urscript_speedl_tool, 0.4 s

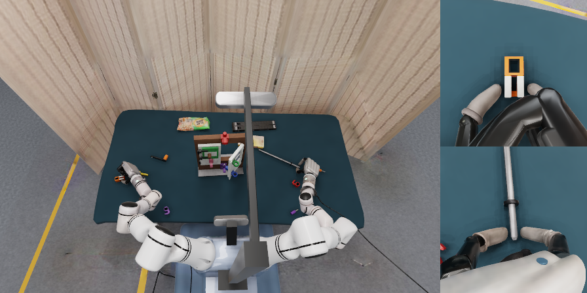R 443 1239 607, -33 87 38, 54 -15 83, 17, tips 14 96 114, 4 117 149, -8 78 94, -25 82 77, -43 76 77. L -523 1238 538, -49 87 -11, -24 -1 97, 32, tips 20 94 119, 44 121 142, 34 75 79, 51 74 70, 61 80 51. Camera 1255, 0 86 51, 100 0 0

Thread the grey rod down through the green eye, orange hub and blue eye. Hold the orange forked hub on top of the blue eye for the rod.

speedl(in_tool([-0.005, -0.001, 0.016, 0.00, 0.00, 0.01]), a=5) # right
rq_move(225) # right
set_thumb([0.000, 0.000, 0.000]) # right
set_index([0.000, 0.000, 0.000]) # right
set_middle([0.000, 0.000, 0.000]) # right
set_ring([0.000, 0.000, 0.000]) # right
set_little([0.000, 0.000, 0.000]) # right
speedl(in_tool([-0.004, 0.000, 0.012, -0.01, 0.00, 0.02]), a=5) # left
rq_move(191) # left
set_thumb([0.000, 0.000, 0.000]) # left
set_index([0.000, -0.004, -0.001]) # left
set_middle([0.000, 0.000, 0.000]) # left
set_ring([0.000, 0.000, 0.000]) # left
set_little([0.000, 0.000, 0.000]) # left
